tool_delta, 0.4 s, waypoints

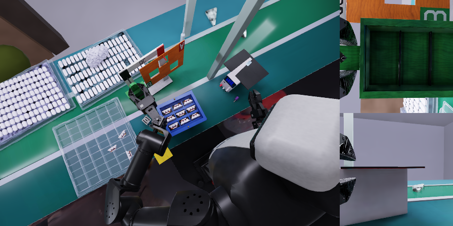R 510 791 287, -15 3 99, 1 100 -3, 27. L -188 664 267, -57 28 77, -80 0 -60, 38. Camera 927, 0 98 19, 100 0 0

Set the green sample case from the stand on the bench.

R500500500500500500501 L498501494500499500462
